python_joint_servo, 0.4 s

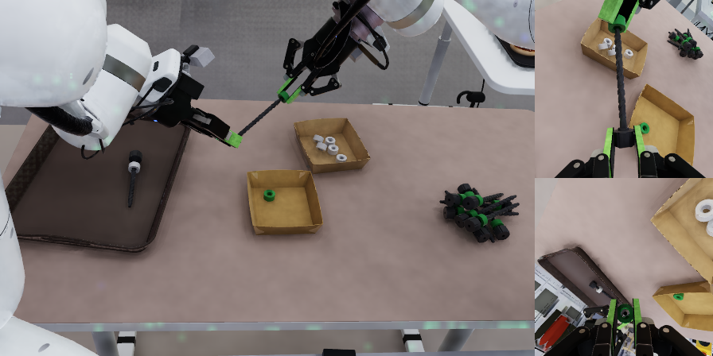R joints 31 32 -4 -79 43 116 46, 605 55 143, -15 61 -78, -60 -68 -42, 21. L joints -24 4 15 -132 -71 125 92, 515 169 97, 7 -79 -61, -78 -42 47, 25. Camera -256 197 709, 73 -10 -67, -7 -99 8
right.servo_j([0.547, 0.561, -0.067, -1.376, 0.759, 2.017, 0.796])
right.gripper.move(0.021)
left.servo_j([-0.422, 0.064, 0.265, -2.309, -1.236, 2.174, 1.606])
left.gripper.move(0.025)

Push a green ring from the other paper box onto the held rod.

right.servo_j([0.597, 0.543, -0.046, -1.445, 0.769, 2.101, 0.809])
right.gripper.move(0.000)
left.gripper.move(0.000)
